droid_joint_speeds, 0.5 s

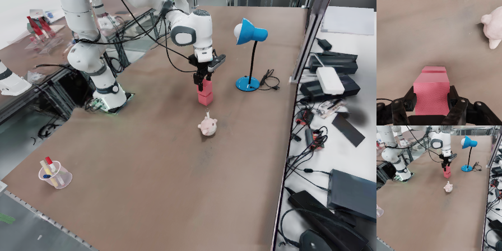R joints 16 15 2 -123 -2 138 36, 534 177 107, -1 -1 -100, -25 -97 2, 51. Camera 872 -603 745, -35 57 -74, 90 41 -12

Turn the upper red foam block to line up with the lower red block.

[0.00, 0.01, 0.00, -0.01, 0.00, 0.02, -0.01, 0.83]
